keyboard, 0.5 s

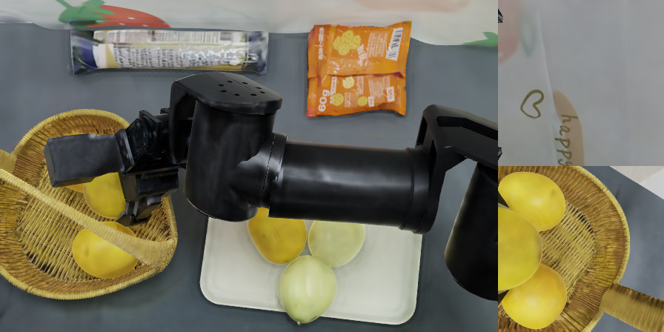R -171 818 97, -48 86 -19, -26 7 96, 71. L -329 638 278, 26 30 92, 96 2 -28, 107. Camera 912, 0 99 16, 100 0 0

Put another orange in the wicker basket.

R> f21 s3 i1 l2 x40
